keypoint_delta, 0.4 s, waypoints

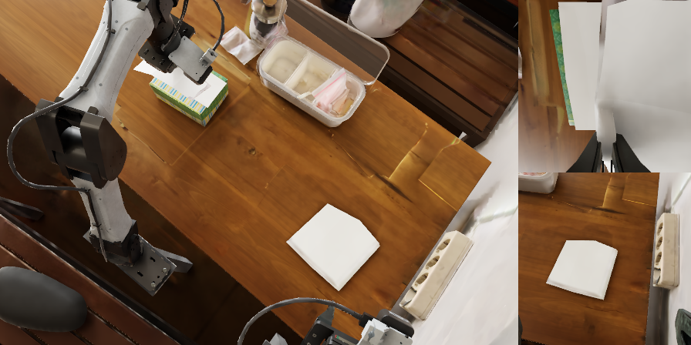R 150 653 -62, 31 71 63, 90 1 -44, 98. L -171 789 447, 4 99 10, -56 10 -82, 8. Camera 972, 0 97 25, 100 0 0

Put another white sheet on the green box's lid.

R500500500 L515537523506499507496501493
